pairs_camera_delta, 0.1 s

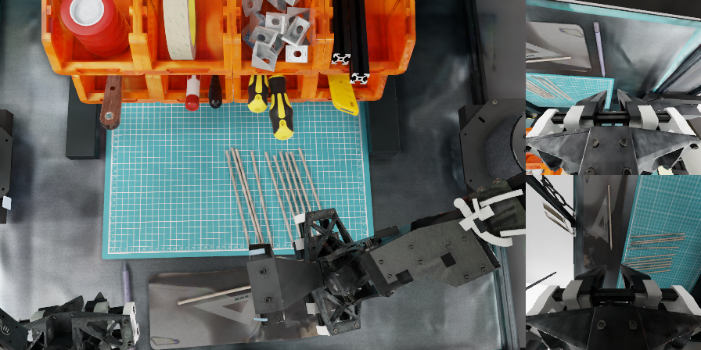R 59 138 667, -30 23 93, -18 -97 18, 30. L -241 179 654, -9 -19 98, -99 12 -7, 20. Camera 791, 5 -19 -98

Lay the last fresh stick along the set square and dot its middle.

done
